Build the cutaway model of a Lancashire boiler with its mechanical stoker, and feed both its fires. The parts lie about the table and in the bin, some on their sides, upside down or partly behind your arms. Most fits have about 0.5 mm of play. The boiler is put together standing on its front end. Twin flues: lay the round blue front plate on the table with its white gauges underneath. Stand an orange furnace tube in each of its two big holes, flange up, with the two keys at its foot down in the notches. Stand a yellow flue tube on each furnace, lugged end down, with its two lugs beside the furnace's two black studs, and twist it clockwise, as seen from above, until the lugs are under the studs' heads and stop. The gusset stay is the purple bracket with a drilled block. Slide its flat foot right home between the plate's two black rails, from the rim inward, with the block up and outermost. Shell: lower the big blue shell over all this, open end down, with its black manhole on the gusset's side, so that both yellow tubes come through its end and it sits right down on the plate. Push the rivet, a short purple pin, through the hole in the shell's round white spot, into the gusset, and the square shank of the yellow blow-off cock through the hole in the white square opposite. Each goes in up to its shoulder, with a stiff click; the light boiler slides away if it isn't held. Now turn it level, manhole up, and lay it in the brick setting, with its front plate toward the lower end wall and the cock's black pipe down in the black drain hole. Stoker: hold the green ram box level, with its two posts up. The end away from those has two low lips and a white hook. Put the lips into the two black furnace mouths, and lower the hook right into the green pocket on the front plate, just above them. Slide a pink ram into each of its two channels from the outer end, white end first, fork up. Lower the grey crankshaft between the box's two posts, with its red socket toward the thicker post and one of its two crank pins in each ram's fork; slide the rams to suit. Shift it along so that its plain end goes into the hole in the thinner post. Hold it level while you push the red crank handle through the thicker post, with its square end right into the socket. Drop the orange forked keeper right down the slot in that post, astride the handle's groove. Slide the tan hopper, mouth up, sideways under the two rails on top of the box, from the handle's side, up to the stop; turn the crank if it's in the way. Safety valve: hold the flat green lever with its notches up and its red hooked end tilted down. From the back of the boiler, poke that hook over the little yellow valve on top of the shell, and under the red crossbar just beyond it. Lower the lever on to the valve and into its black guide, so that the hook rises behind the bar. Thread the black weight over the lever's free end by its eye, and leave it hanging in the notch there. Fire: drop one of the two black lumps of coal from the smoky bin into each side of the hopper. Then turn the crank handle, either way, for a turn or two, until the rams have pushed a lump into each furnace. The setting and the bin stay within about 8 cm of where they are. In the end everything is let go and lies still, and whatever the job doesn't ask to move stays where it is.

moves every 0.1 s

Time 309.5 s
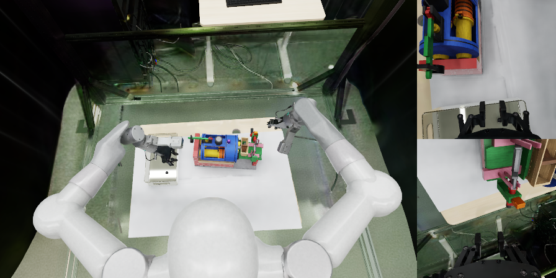C564 R572757382478593528404474509025e610679288 L458766347552585501495504400022e392691278

L466560494
L466560494
L468558494497499501500
L468557494497499501500
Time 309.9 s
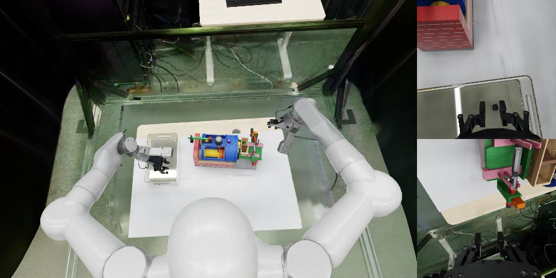C564 R572757382478593528404474509025e610679288 L445788346551586499495502400022e394698278

L476545495
L481535495498499502500
L491518498
L497507498
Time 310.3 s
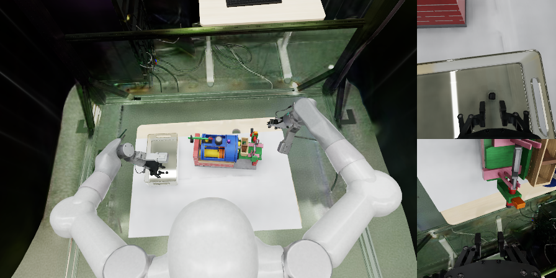C564 R572757382478593528404474509025e610679288 L439799345550586498496500400022e397703279

L500502499
L499502499
L499502499
L499501498
L500501498
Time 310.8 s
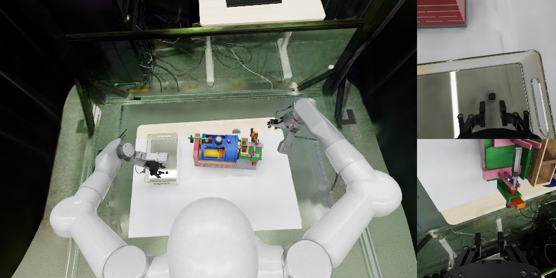C564 R572757382478593528404474509025e610679288 L439799345550586498496500400022e397703279

L499502499
L499502499
L499502499
L500502499
L500502499
L499502499
L499501498
L499501498
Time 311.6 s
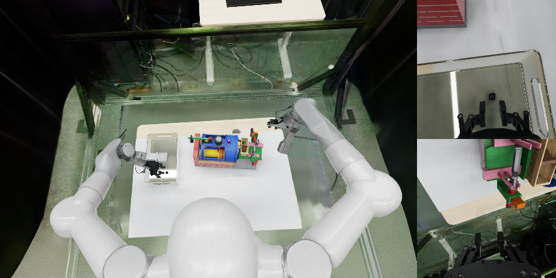C564 R572757382478593528404474509025e610679288 L439799345550586498496500400022e397703279

L499502499
L499502499
L499502499
L500502499
L500502499
L503508498500503500500
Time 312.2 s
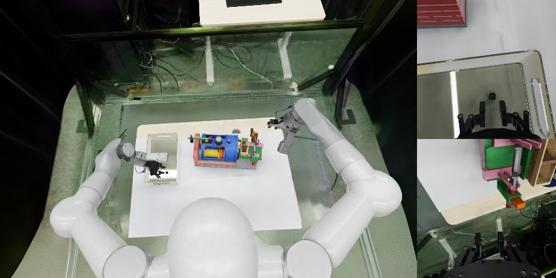C564 R572757382478593528404474509025e610679288 L439800345550586498495501400022e397703279

L506513498500505500500
L507514497499505500500
L505511497499504500500
L503510497
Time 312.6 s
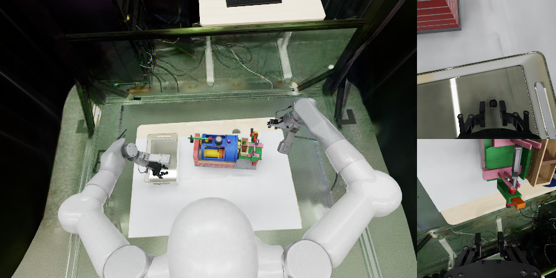C564 R572757382478593528404474509025e610679288 L442803345551586495489500401022e401706282

L503509497
L503509498
L503509498
L503509498
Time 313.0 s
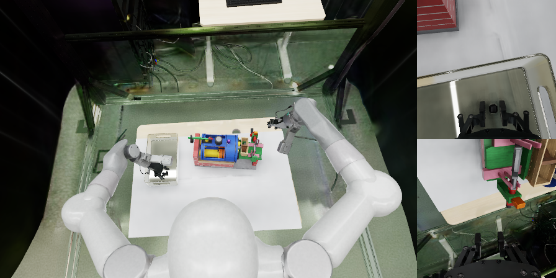C564 R572757382478593528404474509025e610679288 L443806344551586495489500401022e402707283

L502506498
L501503498
L499502499
L499502499
L499502499
L500502498
L500502498
L499502498
L499502499
L499502499
L499502499
L499502498
L499502498
L500502499
L499502499
L499502499
